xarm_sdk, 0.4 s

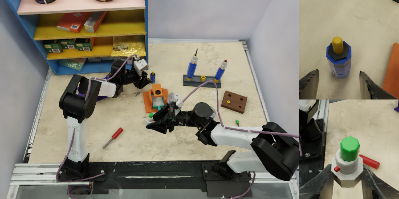R 154 19 194, 5 100 5, 98 -4 -20, 28. L 458 26 62, 48 -83 -29, -87 -50 0, 43. Camera -165 22 949, 49 0 -87, -1 -100 0
right.set_servo_cartesian([154.0, 19.3, 193.9, -75.9, -78.0, -16.8])
right.set_gripper_position(277)
left.set_servo_cartesian([458.3, 25.7, 61.7, -179.0, -73.2, -61.1])
left.set_gripper_position(421)

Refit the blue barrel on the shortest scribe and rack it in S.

right.set_servo_cartesian([154.0, 19.3, 194.0, -75.8, -78.0, -16.9])
right.set_gripper_position(2)
left.set_servo_cartesian([466.3, 12.6, 56.1, -179.3, -73.2, -60.7])
left.set_gripper_position(422)
